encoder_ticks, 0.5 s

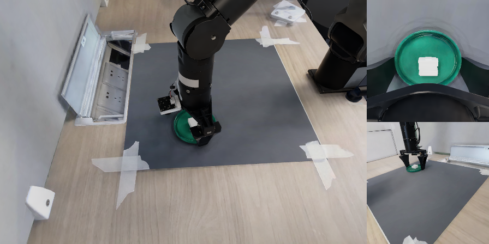R joints 17 113 -70 0 52 3, 342 105 14, 0 -1 -100, -25 97 -1, 92. Camera 377 412 430, -2 -60 -80, -100 7 -2
2246,3339,1251,2044,2639,2085,92

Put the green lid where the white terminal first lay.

2245,3306,1217,2044,2707,2090,100
